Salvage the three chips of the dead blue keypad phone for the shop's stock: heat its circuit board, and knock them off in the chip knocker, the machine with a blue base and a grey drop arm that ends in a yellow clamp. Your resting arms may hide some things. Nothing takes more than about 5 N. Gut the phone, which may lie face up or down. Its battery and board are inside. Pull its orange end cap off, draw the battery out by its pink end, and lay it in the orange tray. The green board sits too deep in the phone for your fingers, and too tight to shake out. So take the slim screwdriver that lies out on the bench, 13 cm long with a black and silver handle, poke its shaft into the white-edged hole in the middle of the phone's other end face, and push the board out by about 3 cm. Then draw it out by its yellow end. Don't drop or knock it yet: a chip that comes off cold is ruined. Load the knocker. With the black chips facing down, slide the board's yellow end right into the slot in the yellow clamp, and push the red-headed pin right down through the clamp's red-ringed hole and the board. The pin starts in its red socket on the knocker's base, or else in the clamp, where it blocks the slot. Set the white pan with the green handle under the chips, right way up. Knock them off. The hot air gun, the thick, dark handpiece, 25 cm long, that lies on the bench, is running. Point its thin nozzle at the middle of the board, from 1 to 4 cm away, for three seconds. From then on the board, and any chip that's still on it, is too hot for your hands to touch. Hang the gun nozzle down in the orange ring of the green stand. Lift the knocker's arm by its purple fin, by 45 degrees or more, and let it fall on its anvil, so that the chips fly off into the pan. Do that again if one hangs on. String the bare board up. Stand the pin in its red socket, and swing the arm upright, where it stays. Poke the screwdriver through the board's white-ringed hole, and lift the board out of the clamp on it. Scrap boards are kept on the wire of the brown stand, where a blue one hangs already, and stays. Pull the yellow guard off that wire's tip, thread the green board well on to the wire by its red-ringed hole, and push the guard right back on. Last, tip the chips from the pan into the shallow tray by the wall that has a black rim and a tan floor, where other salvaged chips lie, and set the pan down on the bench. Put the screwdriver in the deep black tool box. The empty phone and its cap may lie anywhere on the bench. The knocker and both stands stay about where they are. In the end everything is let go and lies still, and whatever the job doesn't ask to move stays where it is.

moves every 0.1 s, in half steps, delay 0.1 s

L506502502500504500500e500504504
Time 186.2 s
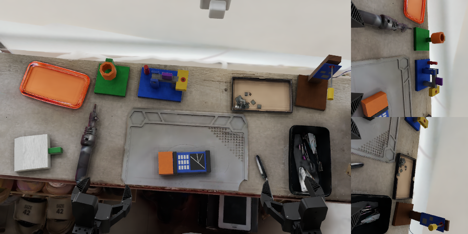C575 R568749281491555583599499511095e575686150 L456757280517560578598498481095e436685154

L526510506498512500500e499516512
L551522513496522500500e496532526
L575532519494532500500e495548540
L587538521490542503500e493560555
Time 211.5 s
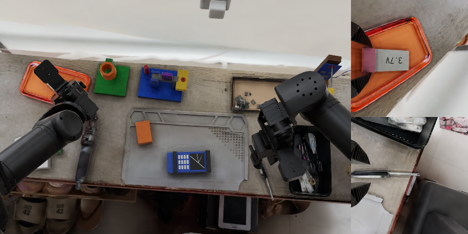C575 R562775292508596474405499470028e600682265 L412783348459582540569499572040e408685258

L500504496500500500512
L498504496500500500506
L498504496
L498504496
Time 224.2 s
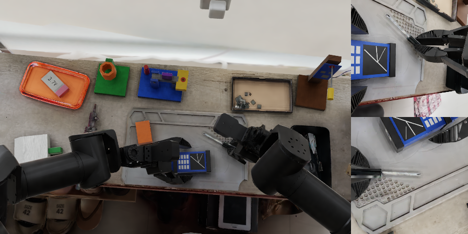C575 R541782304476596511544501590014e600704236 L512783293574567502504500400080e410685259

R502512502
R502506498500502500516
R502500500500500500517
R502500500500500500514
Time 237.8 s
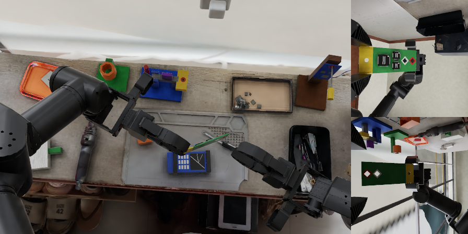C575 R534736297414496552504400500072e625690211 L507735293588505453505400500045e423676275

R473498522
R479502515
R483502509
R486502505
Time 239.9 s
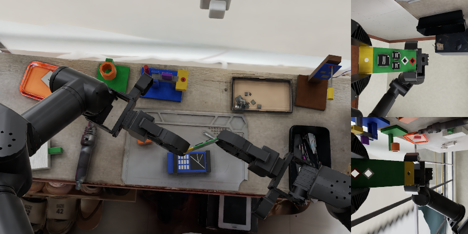C575 R525735303414496551504400500046e620695215 L507735293588504453505400500045e423676275

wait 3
L500500500500500500521
L500500500500500500521
L500500500500500500519
L500500500500500500510
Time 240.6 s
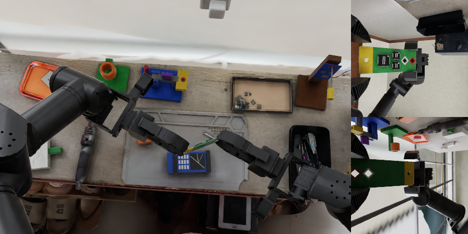C575 R525735303414496551504400500046e620695215 L507735293588504453505400500059e423676275

hold
hold
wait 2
L475500518502500502500
L450500533504500502500
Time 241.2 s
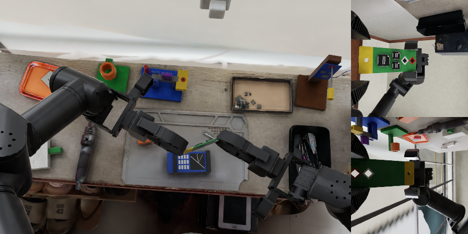C575 R525735303414496551504400500046e620695215 L506735293588504453505400500065e423676275

L443502542506498504500
L459512547519496509500
L471522554531494514500
L478522560535492516493
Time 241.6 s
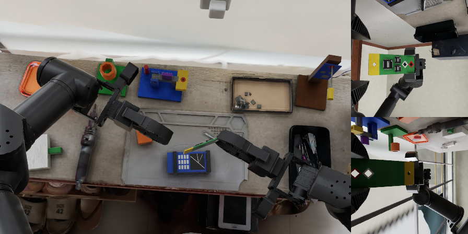C575 R525735303414496551504400500046e620695215 L497737301588512455510401491065e421673276

L480520557535492516493
R503512516486502497490 L482518557537494514491
R506524532470506496490 L482518557537494514494
R509526540466508496490 L482520557535494514493
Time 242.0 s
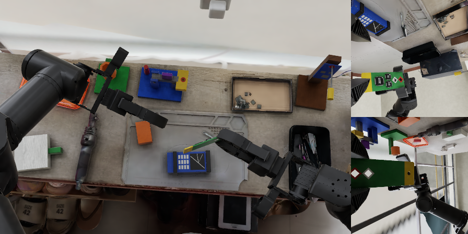C575 R525737305414501552503400507046e620695216 L493743313588533466522408467058e417670275

R509526540466508494490 L481520555535494516495
R509526540466510494490 L482520557535494516493
R509524542466510496490 L482516557535494514495
R511526541466510496490 L482518557537492514493
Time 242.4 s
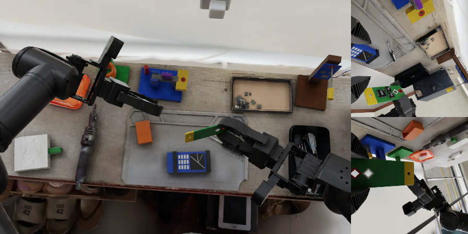C575 R527744312418519554500406533046e619696219 L488748325584550480534422447051e413668273

R511524543466508494490 L481520555537494514495
R509526542466508494490 L483522551535494514493
R509524542466510496490 L483524551533494516495
R509528540466510496490 L481524551533494516493
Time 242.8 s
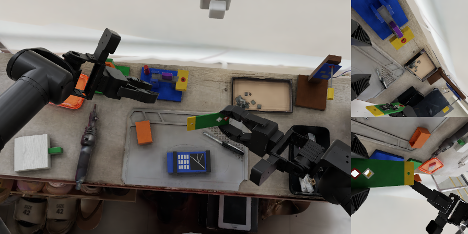C575 R529749320422536552499417556046e617697223 L484752337578562500545443431045e410668271

R507526540466508494490 L483522551535494514495
R507526542466508494490 L483522551535494514493
R507524542466510496490 L481524551533494514494
R509526542464510496490 L481524551533494514493
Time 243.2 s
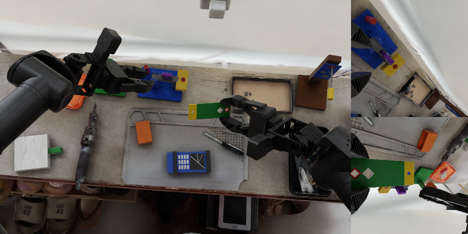C575 R531756327427552545500435576046e613698229 L480756349570568520553467422038e408670269

R507526540464508494490 L481526551533492516495
R509524542466508494490 L483526551535492516493
R507524542466510496490 L485526549535494516495
R509526542466510496490 L492520525519498509500
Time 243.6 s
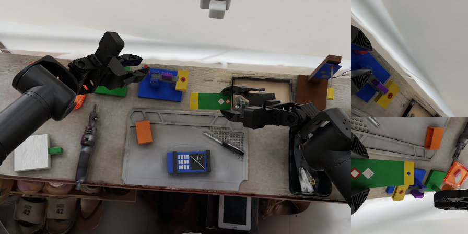C575 R532762335432565533503457590046e607699238 L476760361561568542560495420031e409673268

R507526542466510494490 L500512502
R509524540468508494490
R504518534472506496490
R506516528478506497490
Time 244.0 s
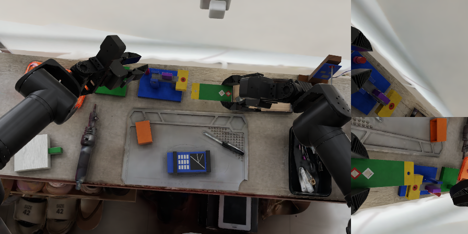C575 R534767342436574520507480598046e599698250 L475762363559567545561500421029e410674268

R503508516488504499490
R505508512490504499490
R503510510488504499490
R501508514488504499490
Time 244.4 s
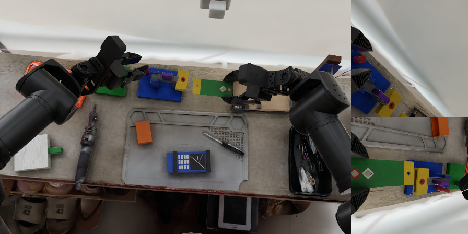C575 R535769345438577514510489599046e593696256 L475762362559567545561500420029e410675268

R501508514488504499490
R503508514488504499490
R503508512488502499490
R501504508492502499490
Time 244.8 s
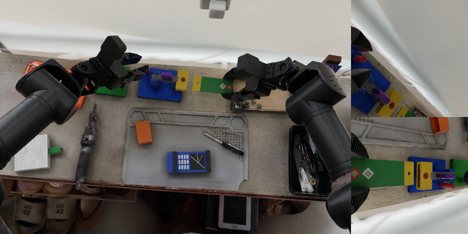C575 R535771347439579509512498599046e588693261 L475762362559567545561500420029e410675268

R498500506
R498500500
hold
hold
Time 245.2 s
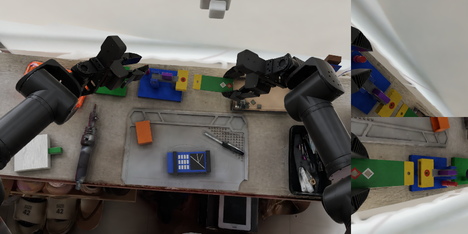C575 R535772348439579508513500599046e586692264 L475762362559567545561500420029e411675268

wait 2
R496500500 L506516506500500500491
R492502502 L511528509500500500491
R492502502 L512532507498500500493
R494502502502498500490 L504526508
R496500504 L502516506
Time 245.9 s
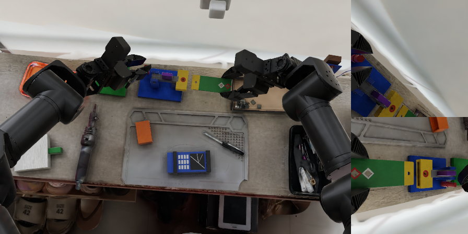C575 R534772348439579507512500599046e585692264 L477767364559567544560500420021e415678269

R496500504 L500514502
R494500504 L500514502
R494502502 L500516500
R494502502 L500514500
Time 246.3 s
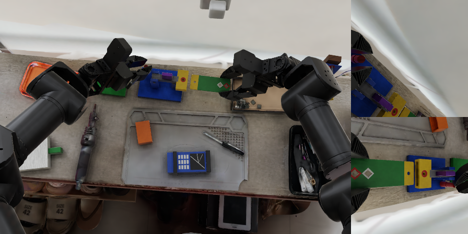C575 R533772348439579507512500599046e584691265 L478770364559567545560500420021e418680270

R496502504 L498514500
R496500504 L500510500
L502506500
hold
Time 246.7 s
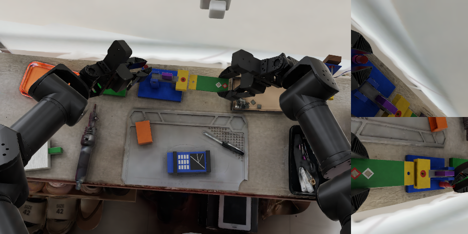C575 R532773348439579507512500599046e583691265 L477773364559567545560500420020e419681270

hold
hold
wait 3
L500498500500500500479
L500498500500500500479
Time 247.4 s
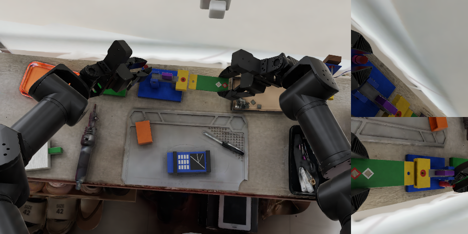C575 R532772349439579507512500599046e583691265 L477773364559567545561500420017e419681270

L500500502500498500486
L498500500500498500488
L498500500500500500488
L498500500500500500488
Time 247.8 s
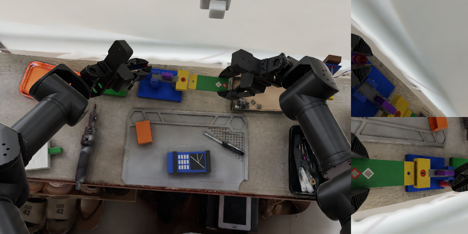C575 R532772349439579507512500599046e583691265 L478773364559567545561500421013e419681270

L498484500
L500466500
L500450500
L498444498
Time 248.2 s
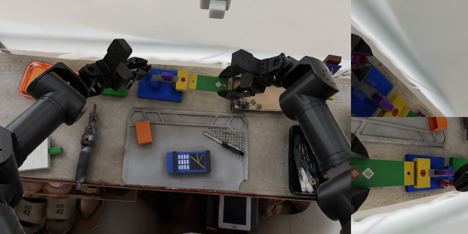C575 R532772349439579507512500599046e583691265 L477769364559568545561500421013e416679269

R494500500 L495434490502496500490
R488500501502500500490 L497426482502492500490
R490500501 L503450486
R488502501 L517476491502484498490
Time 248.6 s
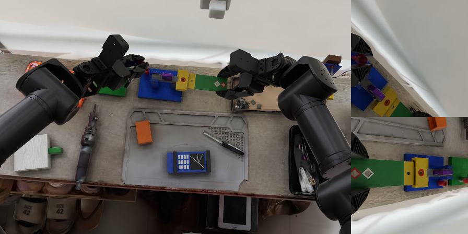C575 R531772349439579508512499599046e583691265 L477758361557568547564500423013e407673266

R482502501 L525494488500468500490
R478500501 L537500476498466498490
R480500501 L539500476498468498490
R482500501 L535502478498466500490
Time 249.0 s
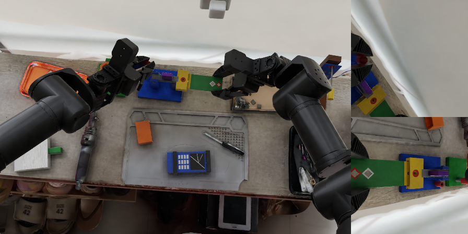C575 R527772349439579508511499599046e581691266 L481755360545567559579501439013e406673265

R482500503e497492508 L541500477500466498490
R488500503e501490508 L543500477500466498490
L539502478500466498490
L541500479500466498490
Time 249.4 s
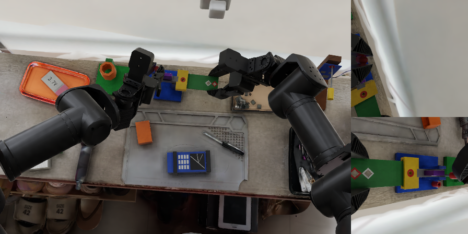C575 R525772350439579508511499599046e580690267 L487755356528567569592501462013e410679264

L537502480498466498490
L543502477498468498490
L554502473498468496490
L565506478498484494490
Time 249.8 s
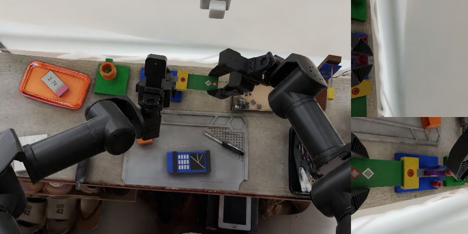C575 R525772350439579508512499599046e580690267 L489755355505566575599504490013e417686265

L573510481498500492490
R490496501 L569512484498504492490
R486494499 L569510482496506492490
R482492497 L569512478496508492490
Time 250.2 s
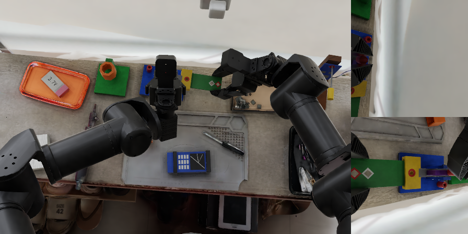C575 R528774350441580509514499599046e580690267 L492755356498565576600504499013e423689266

R478490495500496504490 L569512476496510492490
R476488496500496506490 L573514475496510492490
R474488496500496506490e502494506 L575516475494510492490
R500500500500500500490 L500500500500500500490
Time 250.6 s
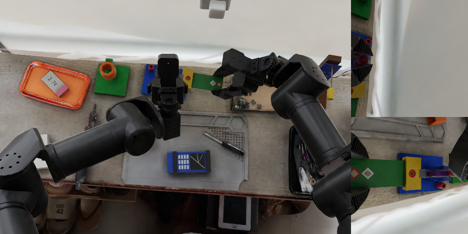C575 R528774350441580509514499599046e581690267 L492756357496565576600505501013e425690266

R500500500500500500490 L500500500500500500490
R494498498 L506502494
R496498498 L504500494
R496498498 L500502496
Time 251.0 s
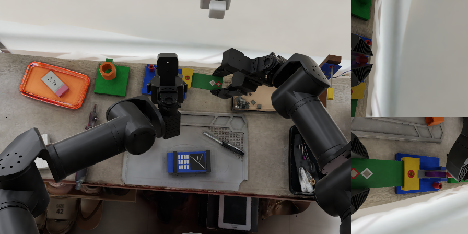C575 R527774350440580509514499599046e581689267 L492756357496565576600504502013e425690266

R496498498
R496498498
R496498498 L498486498
R496498498 L494468498
R496498498 L502456502500504500490
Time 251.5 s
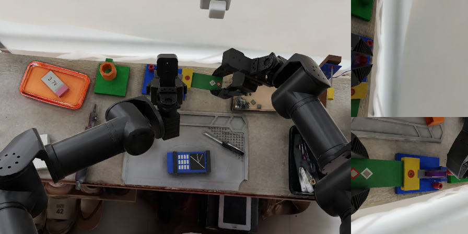C575 R527774350440580509514499599046e581689267 L492755356496566575600505501013e424689266

R496498500 L508456505502506498490
L538474500500516494490
L556490496496524492490
L546496495498520496490
